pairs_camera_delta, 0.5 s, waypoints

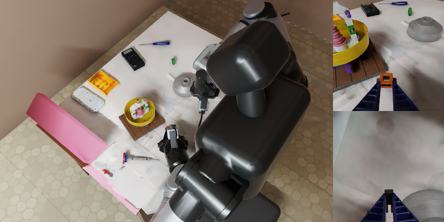R 168 -55 1279, 3 43 90, -99 -12 9, 11. L 12 85 1178, -19 -62 76, 98 -17 10, 19. Camera 1153, -1 -50 -86

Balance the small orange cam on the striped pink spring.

R: position x=-8 y=+11 z=-2 rotation rx=+0.0 ry=-0.1 rz=+0.0 grip=-11 | L: position x=-14 y=-17 z=-13 rotation rx=-0.1 ry=-1.5 rz=-3.6 grip=-19
